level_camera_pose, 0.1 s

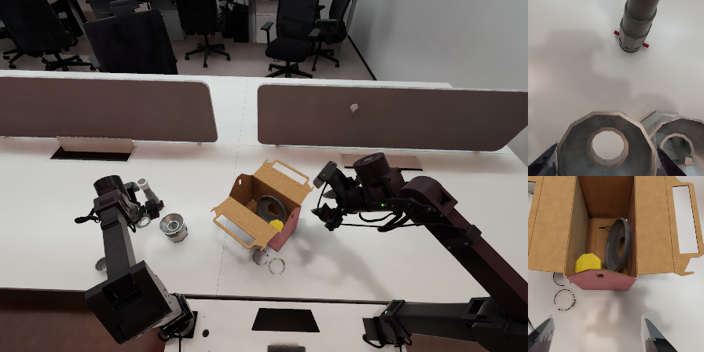R 160 517 337, -53 75 40, 61 0 79, 60. L -388 674 378, -19 90 39, 90 0 43, 64. Camera 817, 1 77 64, 100 -2 0
R540629334447575540561500579060 L403668344481590539590500543064

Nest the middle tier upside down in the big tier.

L416668346486590540595500532053
